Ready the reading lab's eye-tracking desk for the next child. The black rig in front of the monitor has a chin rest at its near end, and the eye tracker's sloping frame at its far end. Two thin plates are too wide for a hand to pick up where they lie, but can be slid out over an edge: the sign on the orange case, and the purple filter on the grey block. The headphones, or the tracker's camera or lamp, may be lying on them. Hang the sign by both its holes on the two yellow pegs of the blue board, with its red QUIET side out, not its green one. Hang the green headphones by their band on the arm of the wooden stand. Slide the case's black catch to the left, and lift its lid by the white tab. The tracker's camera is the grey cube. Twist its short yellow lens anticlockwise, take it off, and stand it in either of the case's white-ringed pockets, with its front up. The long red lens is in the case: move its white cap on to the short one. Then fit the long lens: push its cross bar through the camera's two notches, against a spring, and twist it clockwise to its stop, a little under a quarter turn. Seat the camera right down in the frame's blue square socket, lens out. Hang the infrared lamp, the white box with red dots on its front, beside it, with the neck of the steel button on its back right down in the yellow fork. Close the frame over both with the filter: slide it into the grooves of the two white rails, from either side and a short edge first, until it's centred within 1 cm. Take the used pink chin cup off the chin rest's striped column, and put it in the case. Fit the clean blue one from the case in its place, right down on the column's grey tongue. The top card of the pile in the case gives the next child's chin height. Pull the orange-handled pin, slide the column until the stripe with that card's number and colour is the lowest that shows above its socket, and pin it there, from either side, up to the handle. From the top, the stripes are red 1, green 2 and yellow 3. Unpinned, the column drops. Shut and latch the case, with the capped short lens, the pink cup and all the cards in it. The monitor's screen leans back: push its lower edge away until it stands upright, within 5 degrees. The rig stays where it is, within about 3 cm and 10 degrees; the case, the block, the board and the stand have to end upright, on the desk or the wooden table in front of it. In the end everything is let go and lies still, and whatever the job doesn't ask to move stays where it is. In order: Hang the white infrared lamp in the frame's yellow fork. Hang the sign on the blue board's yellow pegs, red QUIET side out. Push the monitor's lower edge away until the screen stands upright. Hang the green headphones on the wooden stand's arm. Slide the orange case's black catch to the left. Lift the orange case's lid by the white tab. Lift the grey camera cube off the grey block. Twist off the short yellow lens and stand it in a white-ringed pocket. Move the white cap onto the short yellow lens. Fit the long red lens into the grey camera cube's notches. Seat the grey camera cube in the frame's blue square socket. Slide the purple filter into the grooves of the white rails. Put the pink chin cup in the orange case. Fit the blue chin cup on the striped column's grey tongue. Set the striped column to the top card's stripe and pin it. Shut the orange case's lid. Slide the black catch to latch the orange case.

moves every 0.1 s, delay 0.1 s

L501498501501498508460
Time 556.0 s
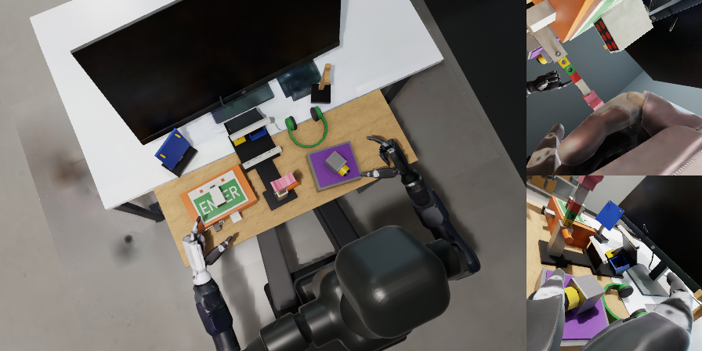C579 R580819322401508510503444583098e651836245 L466819270559491581427451548096e486839169

L502495501501496517460
L501492501502495520480
L502493501502496520500
L503494501501497521500
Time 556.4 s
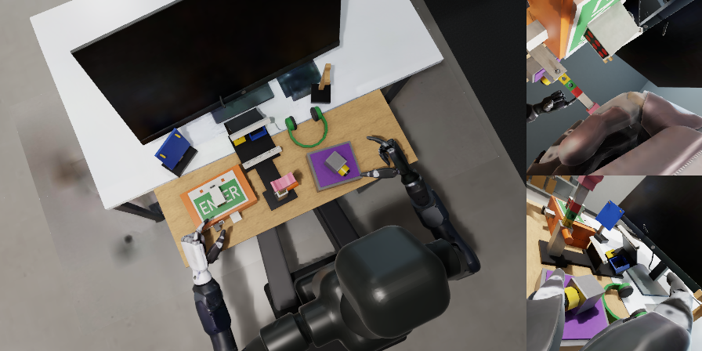C579 R580819322401508510503444583098e651836245 L466819271553502585436436542054e483837168

L503494501502496521500
L502493501503495520500
L502493501503495519500e485490497
L501494501503496519500e481488497
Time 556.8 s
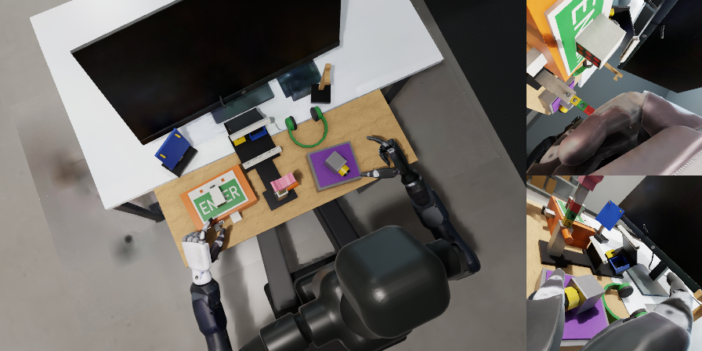C579 R580819322401508510503444583098e651836245 L468817271546515588455419537053e479835168

L502498502501497521500
L499498503502495521500
L498499504504494520500e488493501
L497500504505495519500e484491502
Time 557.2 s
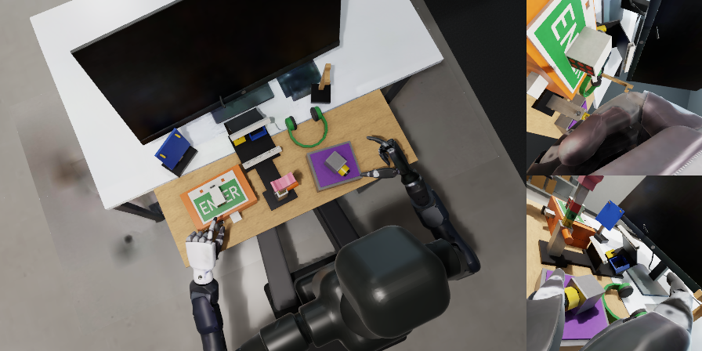C579 R580819322401508510503444583098e651836245 L469817272535523591478408532053e475833168

L500504504503497520500
L498504505503496520500
L498503505505495519500e487493505
L497503505505495519500e485491505
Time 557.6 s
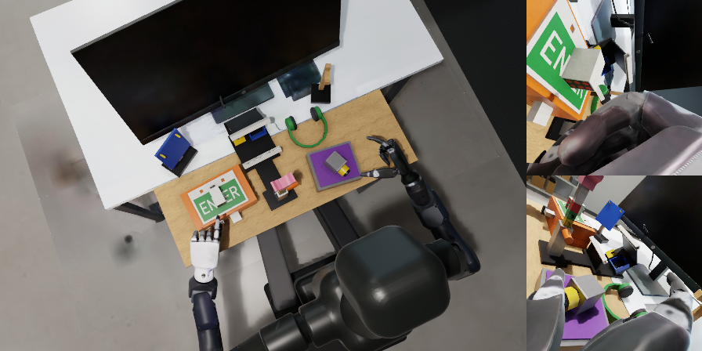C579 R580819322401508510503444583098e651836245 L469818274523526594503404526053e471831169

L499505506504497520500
L498503506505496520500
L497503506505495520500
L498503505505496519500e496500507
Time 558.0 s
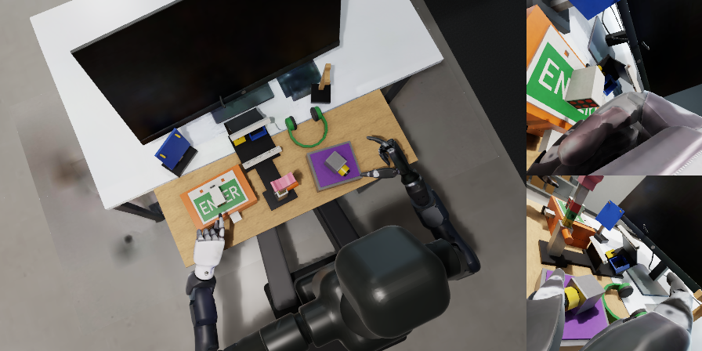C579 R580819322401508510503444583098e651836245 L469821276510525596529407522053e468830172

L498503505505496519500e496500507
L499503506505496520500
L499503506506496519500
L499503505506496519500
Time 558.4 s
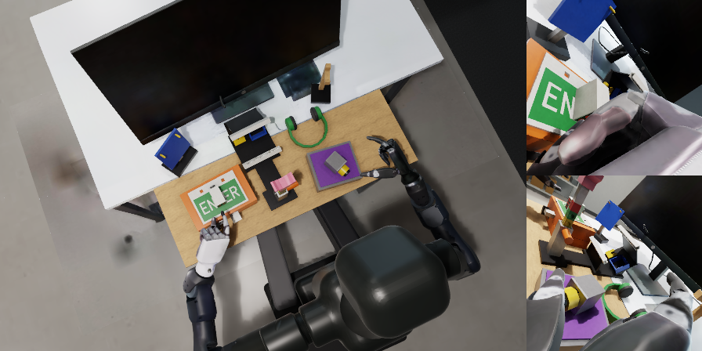C579 R580819322401508510503444583098e651836245 L469823278498521598553417518053e467830174

L500504504505495519500
L500503504505495519500
L501504504505496519500
L502504503505496519500
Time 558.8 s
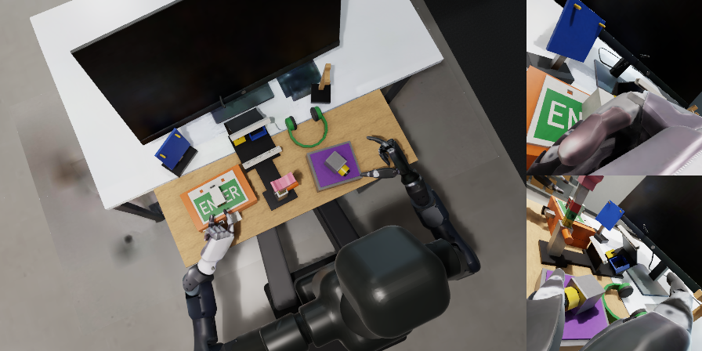C579 R580819322401508510503444583098e651836245 L469825280488513598573434518053e467832176

L502504503505495519500
L502505502504495519500e512510503
L502506502504495519500e515511503
L502505501505494518500
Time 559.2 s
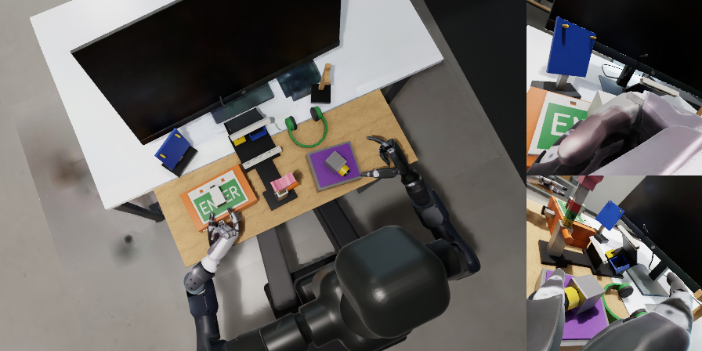C579 R580819322401508510503444583098e651836245 L471828281480503598588456519053e469834178

L503506501505494519500
L501502500503496511500
L500501500503497509500
L500503499503496513500e512508501
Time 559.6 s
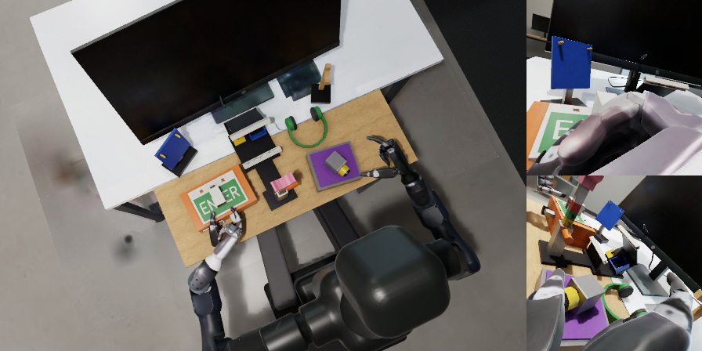C579 R580819322401508510503444583098e651836245 L472831282475494597594475523053e473837179

L501504500503496512500e513508502
L501503500504496511500
L502504500504496514500
L501503500503496512500
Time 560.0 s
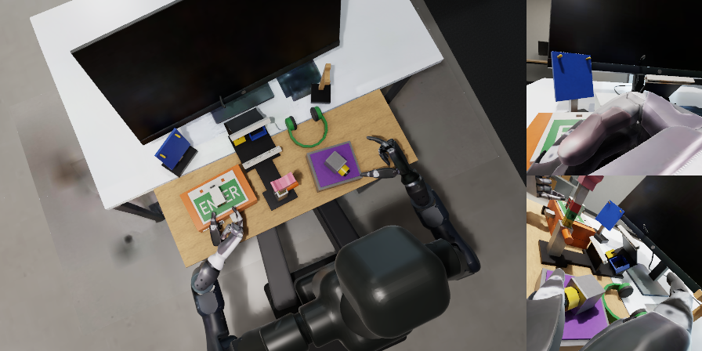C579 R580819322401508510503444583098e651836245 L473833283473485595596492526053e476839180

L500500499502498505500
L499498498
L499498498
L499498498
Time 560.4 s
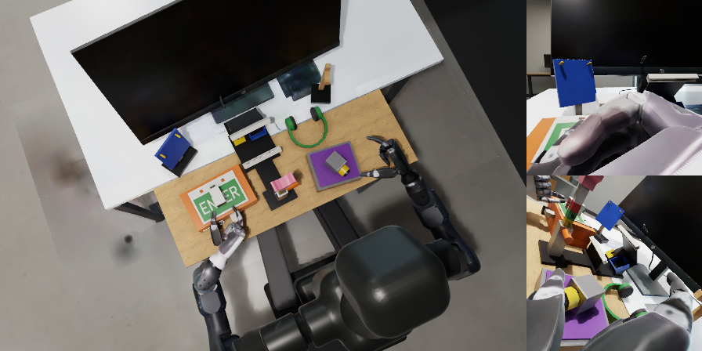C579 R580819322401508510503444583098e651836245 L473834283471482594596498529053e478840180

L499498498
hold
hold
hold
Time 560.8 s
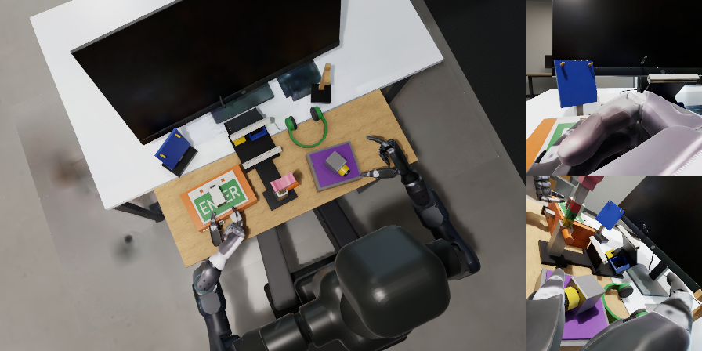C579 R580819322401508510503444583098e651836245 L473834283471481594596498529053e478840180

hold
L498498506
L497496512
L497495514
L498497510
L498499508
L498500508
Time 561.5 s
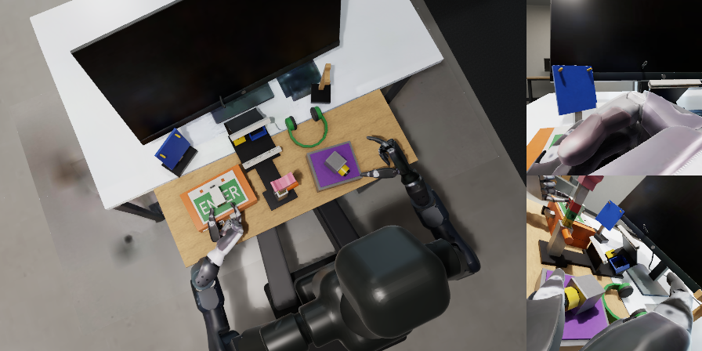C579 R580819322401508510503444583098e651836245 L472832286472479594596498529053e477840183

L497499509
L498499510
L498499510
L498499508e492496505
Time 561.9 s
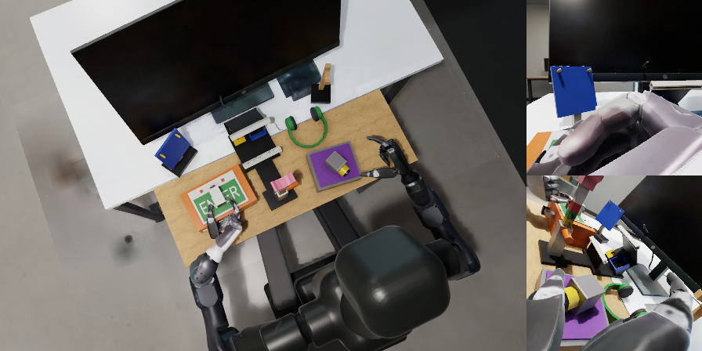C579 R580819322401508510503444583098e651836245 L471831288472479594596498529052e476840186

L499500505e493496502
L501501503
L499500501
L498500501
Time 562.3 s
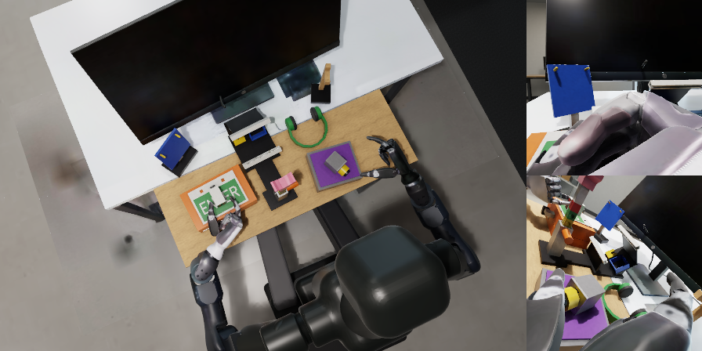C579 R580819322401508510503444583098e651836245 L471832290472480594596498529052e475840187

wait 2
L499499501499499500460
L500500501500499500460
L501500500500500501476
L501500500500500500476
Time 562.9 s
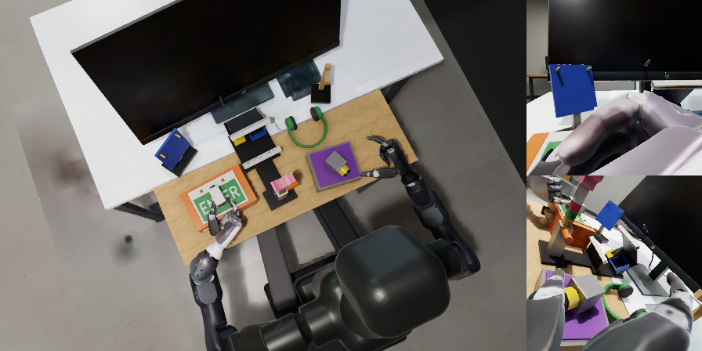C579 R580819322401508510503444583098e651836245 L471831290471481594595498530031e474840187

L501501500500500500476
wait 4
L500496500
L500492500
L502479505498500499490
L504468510496499498490
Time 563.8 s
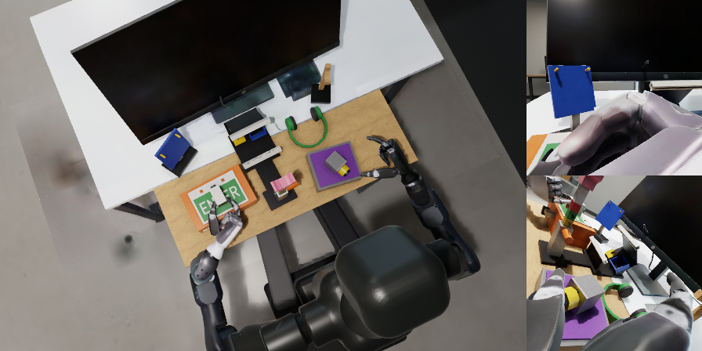C579 R580819322401508510503444583098e651836245 L471830291471483594596498530031e474839187

L510471520494499496490
L515480529492500493490
L514488525494500494490e482491521
L514490527494501494490e478488524
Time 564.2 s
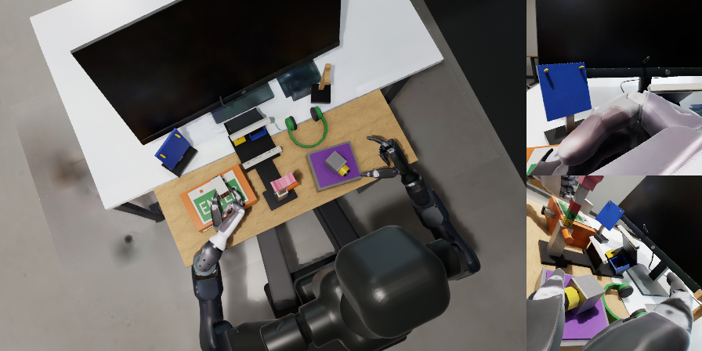C579 R580819322401508510503444583098e651836245 L474824299467497594594495533031e469837192

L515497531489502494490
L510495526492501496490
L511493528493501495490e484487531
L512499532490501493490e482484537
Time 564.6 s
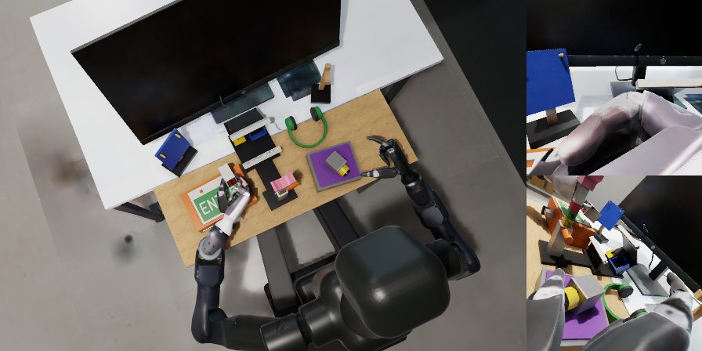C579 R580819322401508510503444583098e651836245 L478824309468513594594492534031e464834202

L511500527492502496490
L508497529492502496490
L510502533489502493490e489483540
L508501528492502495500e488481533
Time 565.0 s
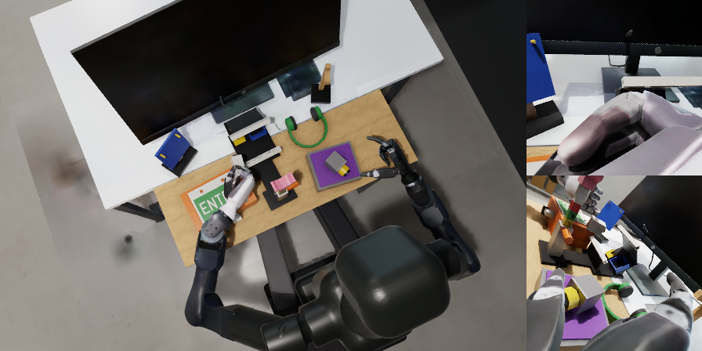C579 R580819322401508510503444583098e651836245 L482826319471529591594489533000e460830214

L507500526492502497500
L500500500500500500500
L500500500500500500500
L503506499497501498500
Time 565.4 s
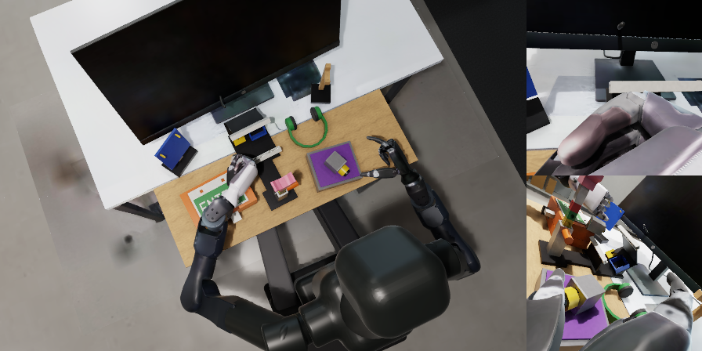C579 R580819322401508510503444583098e651836245 L485827325473535590594488533000e457826222

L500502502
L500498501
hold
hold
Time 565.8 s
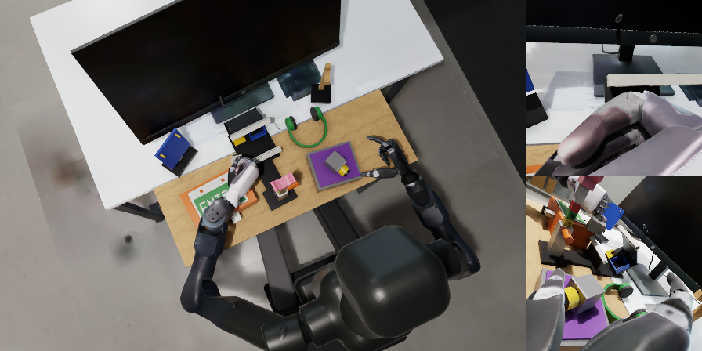C579 R580819322401508510503444583098e651836245 L485828325474537589594488532000e457826221

L496493487500500500540
L492487475500500500540
L489486470500500500532
L490493479499499501515e478480479
L492495482499499501508e477476482
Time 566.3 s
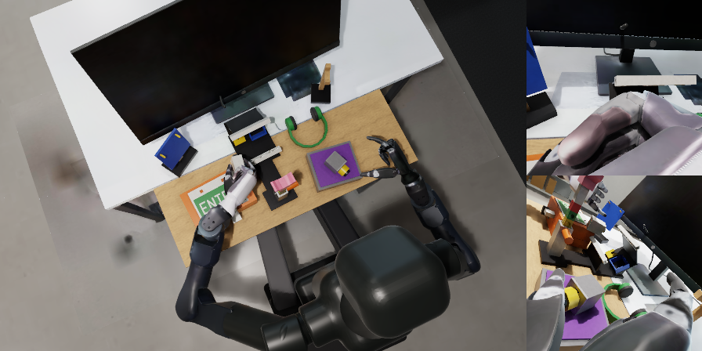C579 R580819322401508510503444583098e651836245 L483823318475538589594487532040e454823215

L493494483
L493492485
L495494487e486481487
L495495489e485479489
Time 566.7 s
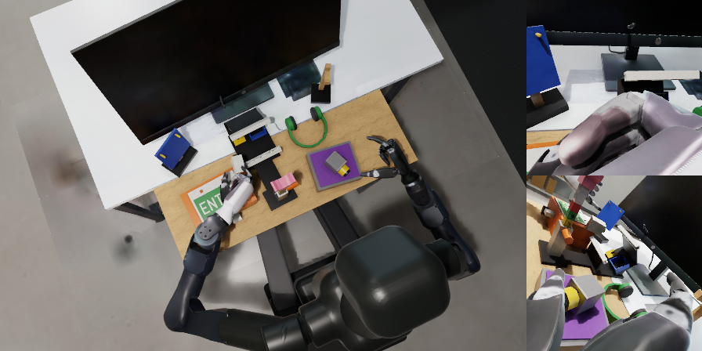C579 R580819322401508510503444583098e651836245 L481821312475538589594488532044e447817210

L495497491
L496495493
L498495493e490482494
L498495493e488479495
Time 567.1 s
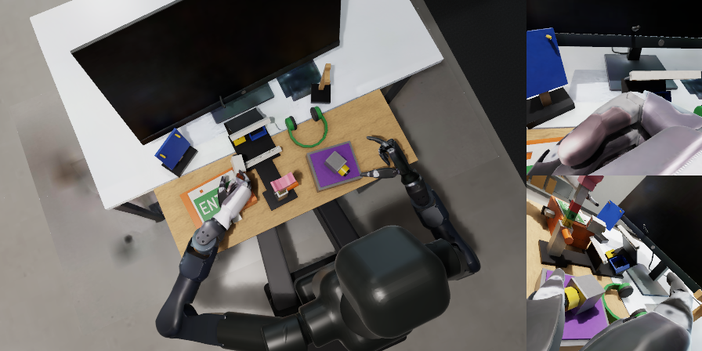C579 R580819322401508510503444583098e651836245 L480820309474538589594488533044e443811207

L496497493
L497497497
L499498499
hold
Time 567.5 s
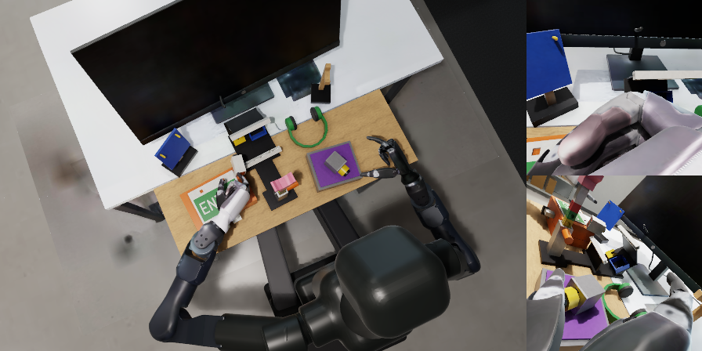C579 R580819322401508510503444583098e651836245 L478819307474538589594489533044e441807205

hold
L505510495505502506500
L509521491509504512500
L509523490503503507500
L510523494502503506500
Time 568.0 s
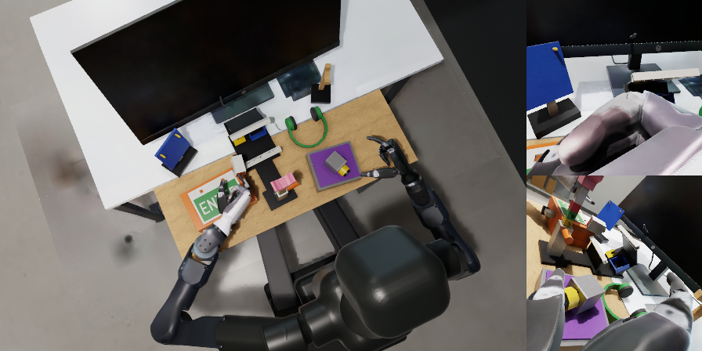C579 R580819322401508510503444583098e651836245 L480822305473528592596497529044e442809203

L509518499507504509500
L509519499505504507500
L508516502503503505500
L507509507503503504500
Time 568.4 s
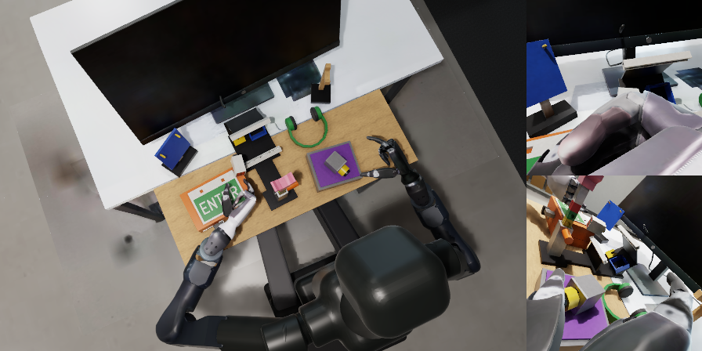C579 R580819322401508510503444583098e651836245 L483829304474519595597506525044e444813202

L507505508503503503500
L506503507503503503500
L505502507503502503500
L505503507503502503500
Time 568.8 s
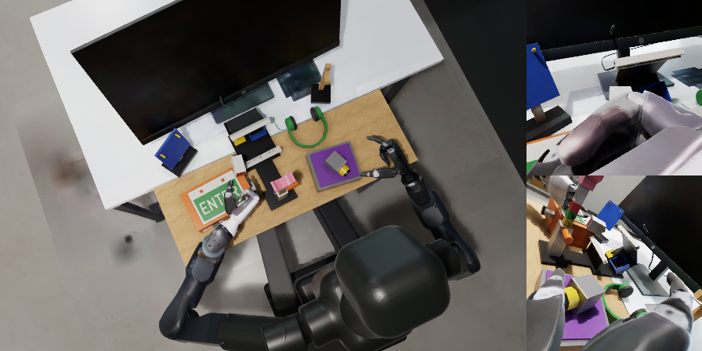C579 R580819322401508510503444583098e651836245 L485831307477514596597509522044e446815205

L506503506503502503500e499498510
L505503506502502503500e498497509
L502501504502502502500
L500499502
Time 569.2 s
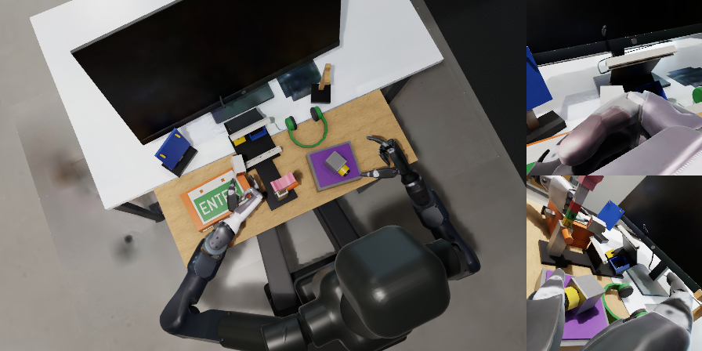C579 R580819322401508510503444583098e651836245 L487833309479511597597512520044e446815207

hold
hold
hold
L500500507
L498501512
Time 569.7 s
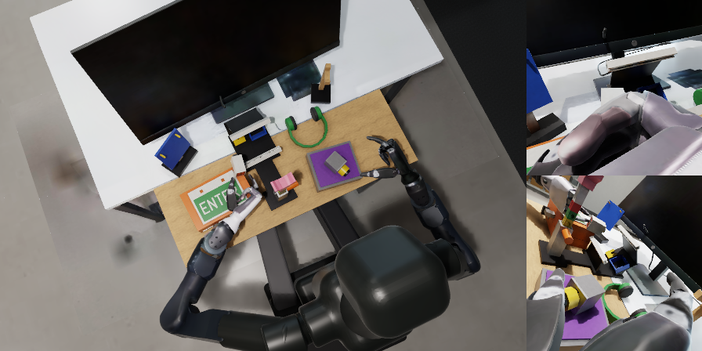C579 R580819322401508510503444583098e651836245 L486833309479510597597512520044e446815208

L497500514
L499499509
L499499508
L499500508
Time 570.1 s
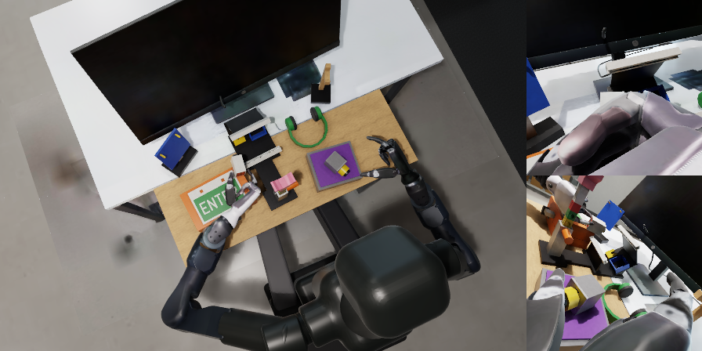C579 R580819322401508510503444583098e651836245 L485833313479510597597513520044e447816211

L498500508
L499500508499500500500e498496509
L499500508e498495509
L499499508
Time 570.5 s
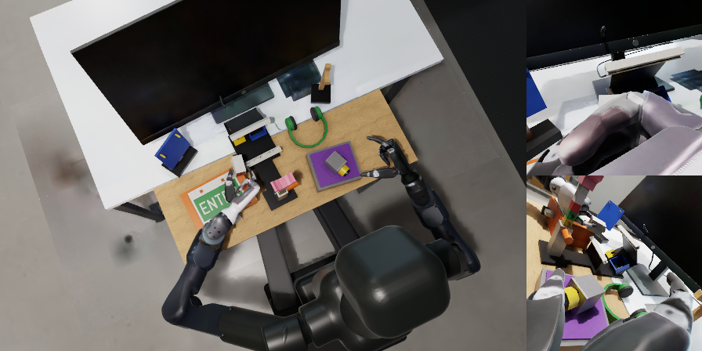C579 R580819322401508510503444583098e651836245 L485833316480510597597513519044e447815214

L498498505
hold
hold
hold
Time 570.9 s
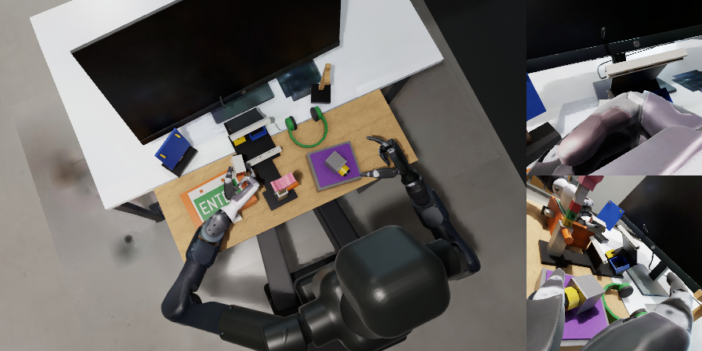C579 R580819322401508510503444583098e651836245 L484833318479510597597514519044e447815216

L501500500500500499460
L500500500500500500460
L500501500500500500476
L500501500500500500476
